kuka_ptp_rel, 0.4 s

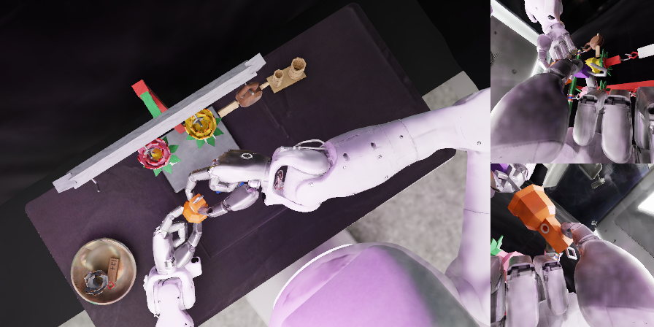R joints 109 -37 -19 114 -32 -32 -10, 412 113 355, -8 93 -36, -99 -4 13, 19, tips -48 -80 194, -46 -108 195, -27 -77 97, -7 -80 91, 11 -88 81. L joints 6 -48 66 101 -54 2 30, 397 150 240, 10 -98 19, 99 7 -14, 12, tips -45 84 190, -45 105 190, -27 77 97, -6 80 92, 12 87 83. Camera 379 24 1045, 6 -5 -100, -58 -81 0

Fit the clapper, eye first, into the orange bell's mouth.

R: PTP_REL {A1 -0.61, A2 0.48, A3 -0.35, A4 -0.29, A5 -0.39, A6 -0.57, A7 0.32}
R: GRIP(0.0)
L: GRIP(0.0)
